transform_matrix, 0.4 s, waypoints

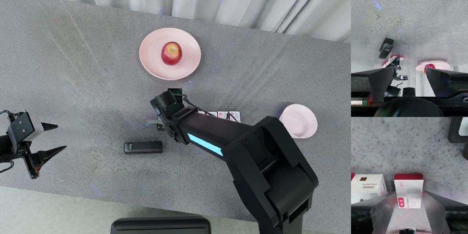R 384 -27 13, 38 0 -93, -1 100 -1, 39. L 285 279 150, 39 -66 -64, 86 52 -1, 60. Camera 150 7 715, 33 -6 -94, 0 -100 6
right matrix: -0.925 -0.011 0.380 0.384 -0.012 1.000 -0.001 -0.027 -0.380 -0.005 -0.925 0.013; gripper: 0.039
left matrix: -0.338 0.856 0.390 0.285 0.544 0.516 -0.661 0.279 -0.768 -0.011 -0.641 0.150; gripper: 0.060

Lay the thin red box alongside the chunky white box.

right matrix: -0.924 -0.010 0.382 0.385 -0.008 1.000 0.008 -0.025 -0.382 0.004 -0.924 0.018; gripper: 0.051
left matrix: -0.339 0.856 0.391 0.285 0.544 0.517 -0.661 0.278 -0.767 -0.011 -0.641 0.150
